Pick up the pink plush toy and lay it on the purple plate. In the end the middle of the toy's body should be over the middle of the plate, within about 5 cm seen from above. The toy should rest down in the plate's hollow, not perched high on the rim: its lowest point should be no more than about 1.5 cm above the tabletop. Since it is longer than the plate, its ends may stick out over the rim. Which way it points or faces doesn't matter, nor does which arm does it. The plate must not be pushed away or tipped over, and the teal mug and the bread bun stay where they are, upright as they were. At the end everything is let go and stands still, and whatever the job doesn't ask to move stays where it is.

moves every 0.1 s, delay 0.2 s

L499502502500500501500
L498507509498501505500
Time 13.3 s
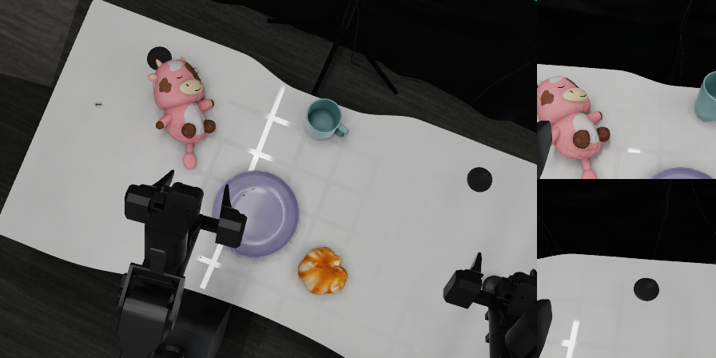C584 R596751241524564573596498471087 L471747276520561577596501474087

L496514519496503510500
L492520528494506515500
L488528535492507519500
L486536540491509521500
L482544542489511522500
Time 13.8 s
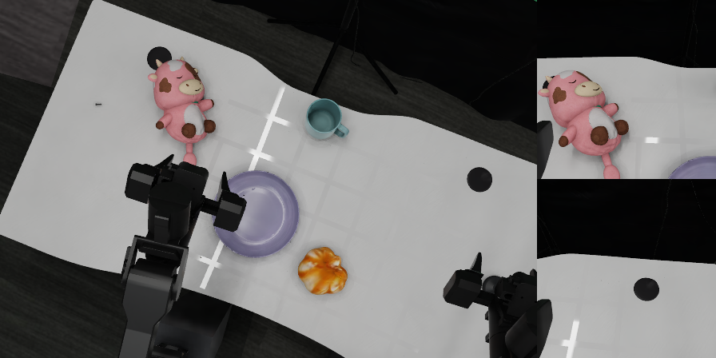C584 R596751241524564573596498471086 L469754284515569571594513468086

L479551542487512522500
L476556539486514521500
L474559535485515520500
L474561530485515518500
L474559524486515515500
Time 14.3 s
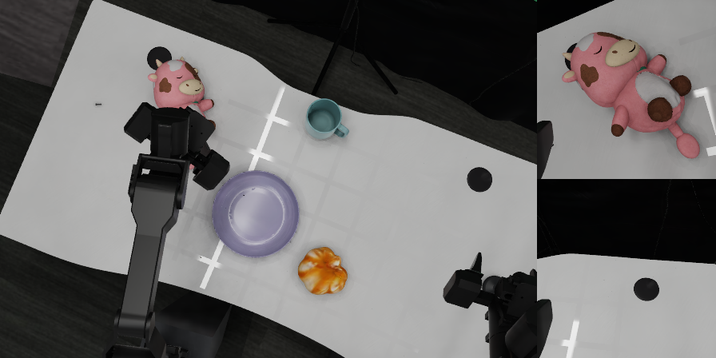C584 R596751241524564573596498471086 L459779303501585552575534443086

L476554518487514512500
L479546513489512509500
L484534509492509507500
L491520505495505504500
L497507503498502502500
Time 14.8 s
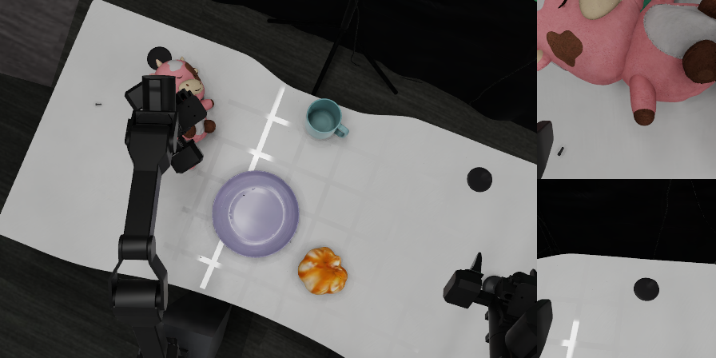C584 R596751241524564573596498471086 L448807312492595532551531420086

L500500501
hold
hold
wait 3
L497505500501500500460
L494511499501500500460
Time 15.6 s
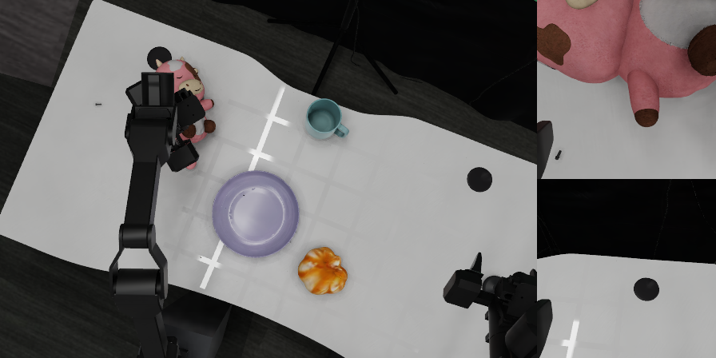C584 R596751241524564573596498471086 L446810313491595529548529417086

L493514499500501500470
L495511499500501500491
L496511500500500499509
L497513500
L496515501
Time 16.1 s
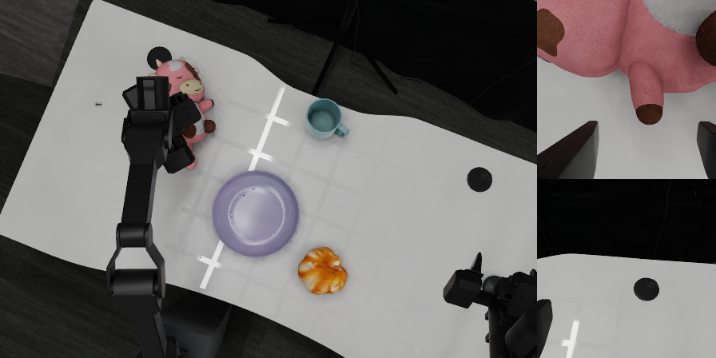C584 R596751241524564573596498471086 L444815313491595530547531417043

L495514501500501500500
L496514502
L498515503
L498515503
L498514503
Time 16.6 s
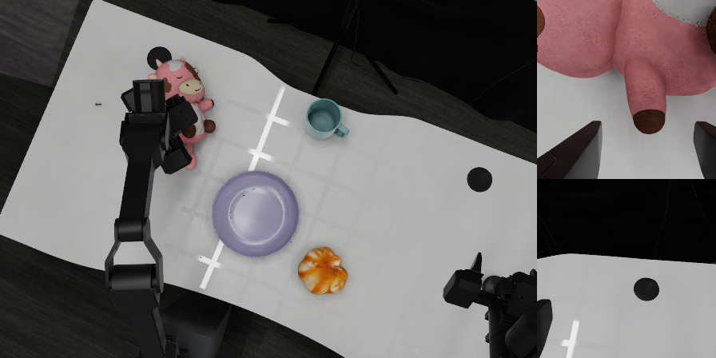C584 R596751241524564573596498471086 L442820313492595530547530417041

L499509502
L499508502
L499509503
L499509503
L500505502500500500460
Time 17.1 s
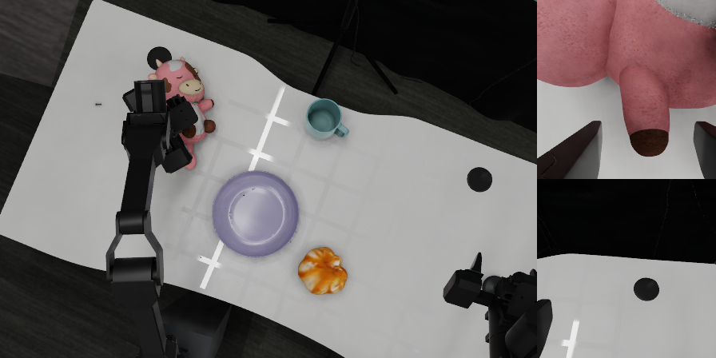C584 R596751241524564573596498471086 L441827314492595530547530417041

L501502501500500500460
L500500500500500500473
L500500500500500500490
L500500500500500500490
L500501499500500500490
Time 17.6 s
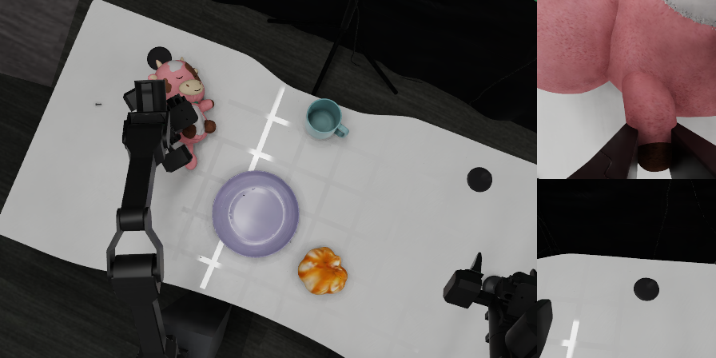C584 R596751241524564573596498471086 L441828315492595530547530417010

L500495500
L500488499
L500484500
L500483501
L500484500
L500484501
L500490501
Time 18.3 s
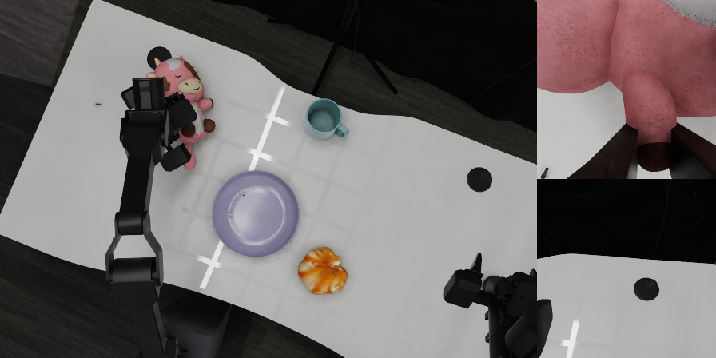C584 R596751241524564573596498471086 L441823315492595530547530417010

L500496500
hold
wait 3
L503499498500502499490
L513498490499508499490
L527498479498515498490
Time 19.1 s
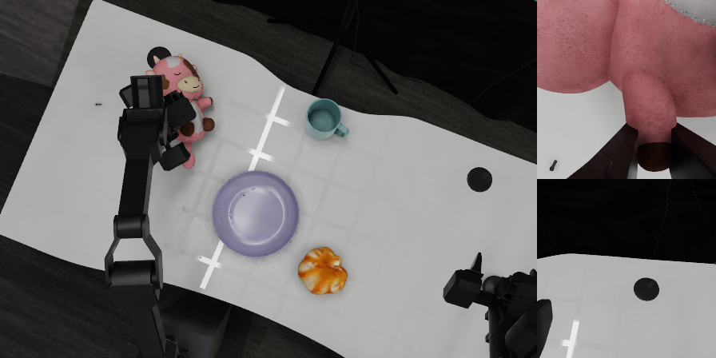C584 R596751241524564573596498471086 L441820315492595530547530417010

L539498467496522497490
L545497457496527496490
L547498449496530495490
L546499443497531494490
L542500441498530494490
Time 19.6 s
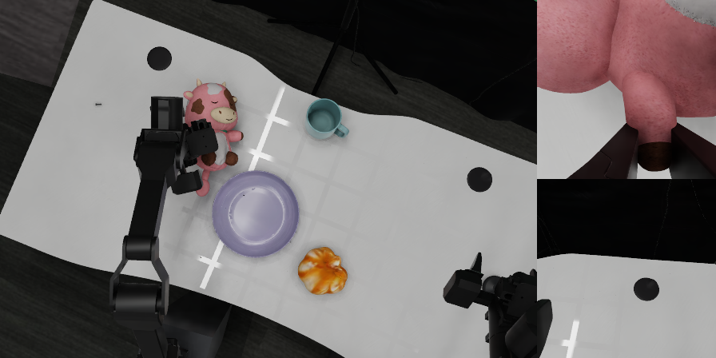C584 R596751241524564573596498471086 L457818300506596526519524405010

L536501442499528494490
L529502448499524495490
L520502459499519496490
L512502475500511498490
L505500491500504499490
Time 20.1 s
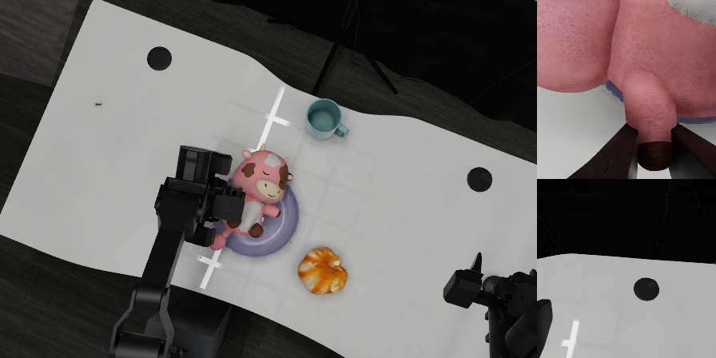C584 R596751241524564573596498471086 L475818273527595515475522406010

L501500498
hold
hold
hold
L500505500
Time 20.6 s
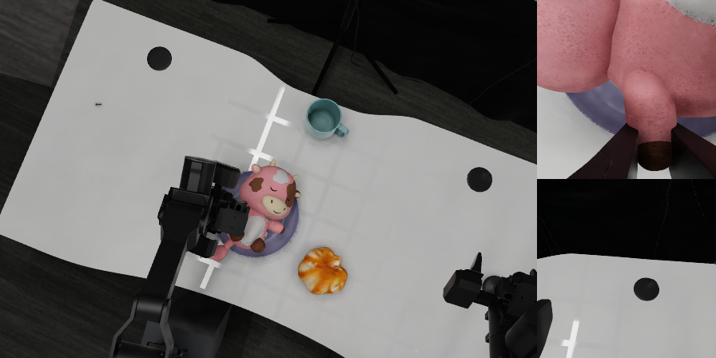C584 R596751241524564573596498471086 L477818269529595513469522407010

L499510500501501499491
L498513499
L499510499
L499509499
L499509499
L500509499
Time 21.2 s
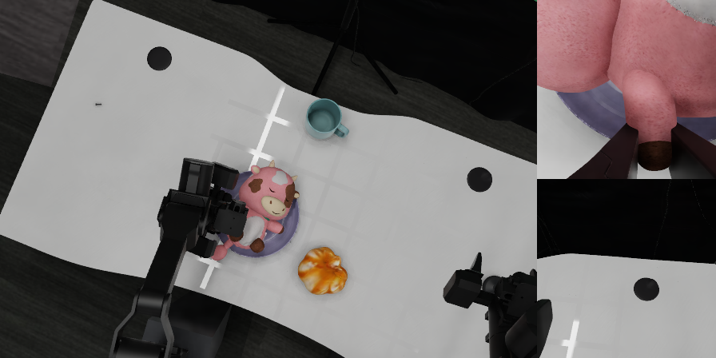C584 R596751241524564573596498471086 L477822269530594514469523408010

L500507500
L500504499500500500533
L500501499500500500533
L500500499500500500527
L500500500500500500506
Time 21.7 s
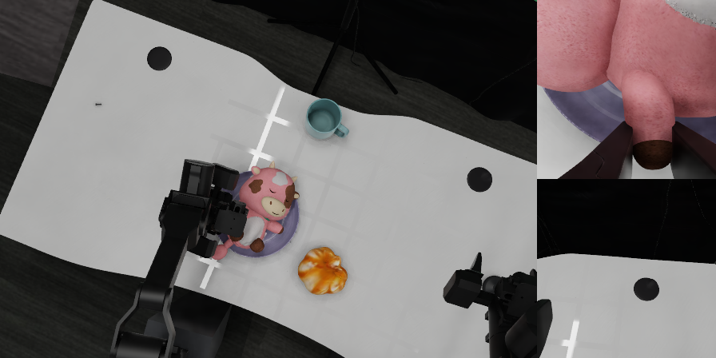C584 R596751241524564573596498471086 L477825269530594514469523408025

hold
hold
hold
hold
L498494499
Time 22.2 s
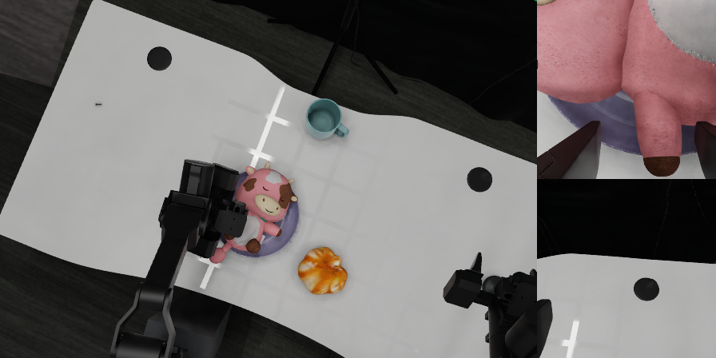C584 R596751241524564573596498471086 L477825269530594514469523408042

L496488498
L497491499
L497491499500500500540
L496489498500500501540
L497491499500500501530
L499497500500500500508
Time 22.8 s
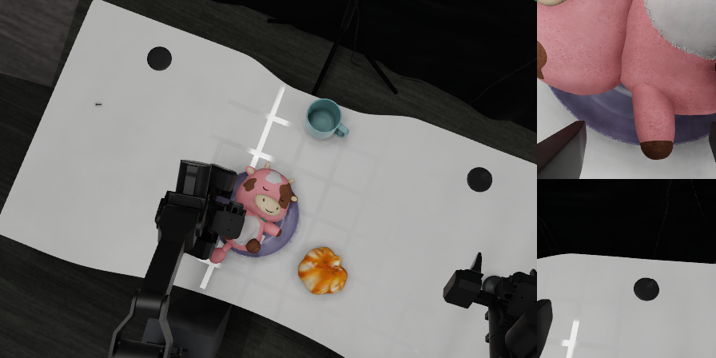C584 R596751241524564573596498471086 L476821268530594514470523408067

hold
hold
L499496498
L496485494502500499500
L492472488505500498500
L489463482506500498500
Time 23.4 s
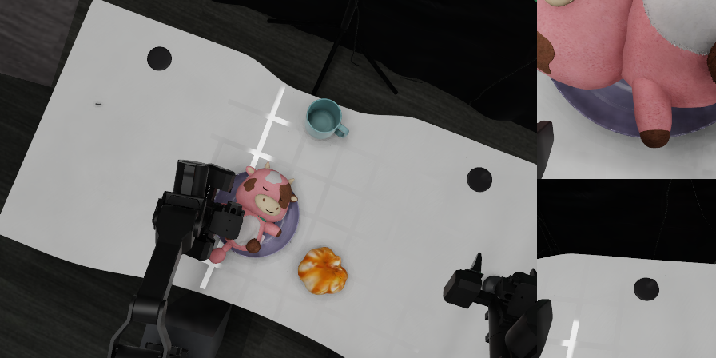C584 R596751241524564573596498471086 L475818267530594514470523408086

L488459475507500498500
L488460470508500497500
L489464468508500497500
L491471470507500498500
L493479476505500499500
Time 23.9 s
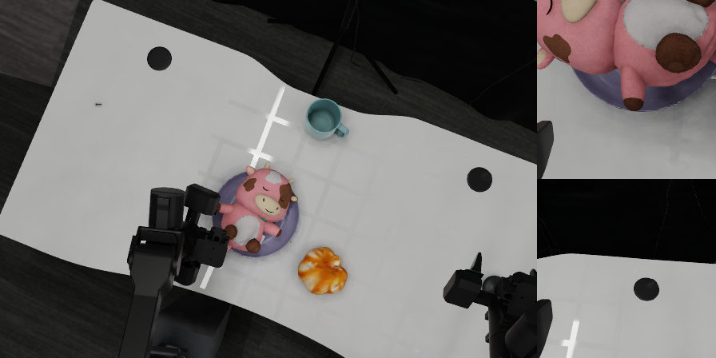C584 R596751241524564573596498471086 L470799257534591525471536411086

L496489484503500499500
L498496493
L500500498
hold
hold
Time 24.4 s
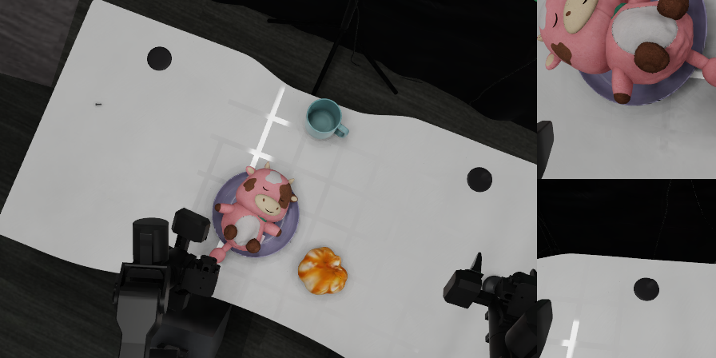C584 R596751241524564573596498471086 L468791248536588531472542414086

hold
hold
hold
hold
hold
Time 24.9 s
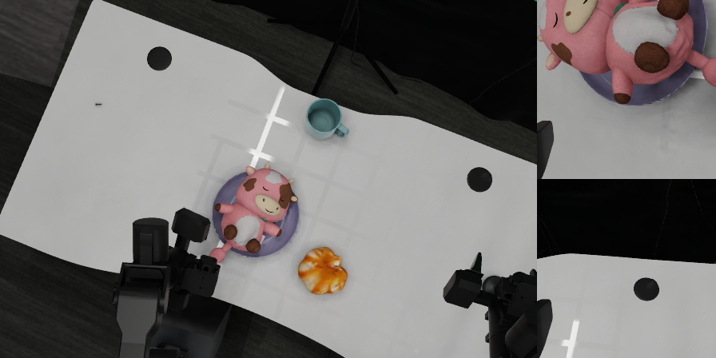C584 R596751241524564573596498471086 L468791248536588531472542414086

hold
hold
hold
hold
hold
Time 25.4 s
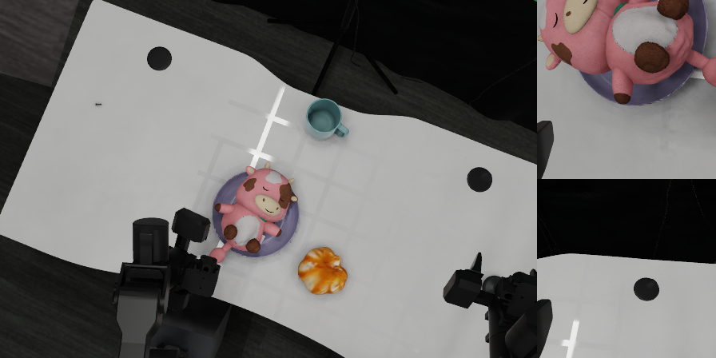C584 R596751241524564573596498471086 L468791248536588531472542414086

hold
hold
hold
hold
hold
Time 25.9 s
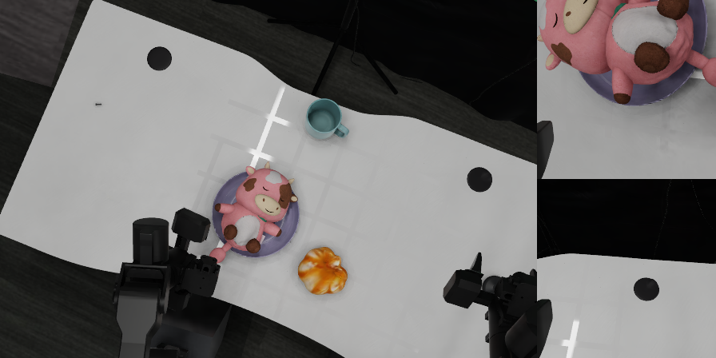C584 R596751241524564573596498471086 L468791248536588531472542414086

done
